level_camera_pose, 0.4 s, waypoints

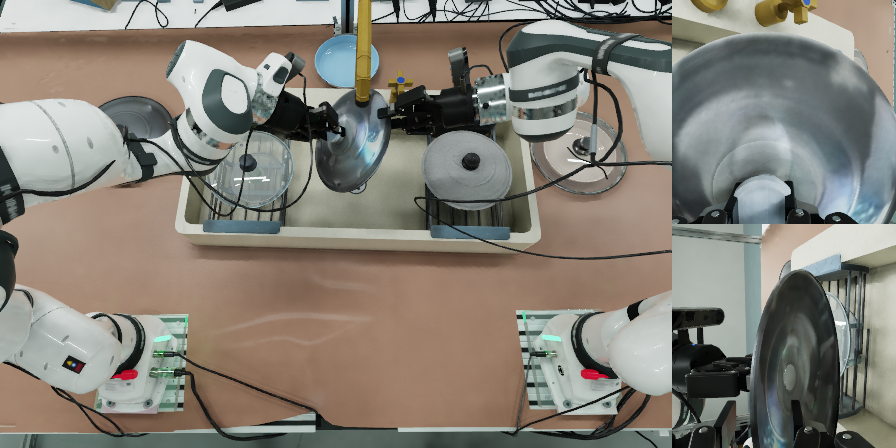R 91 708 468, -94 33 3, 33 94 -2, 43. L -14 758 464, 73 69 4, 69 -73 -3, 32. Camera 1035, -2 95 32, 100 2 0
R523677367406533503533594498043 L497690366573569504569427497032

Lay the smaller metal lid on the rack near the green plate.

R540672367407536503536593498042 L494688367568573503573432498000
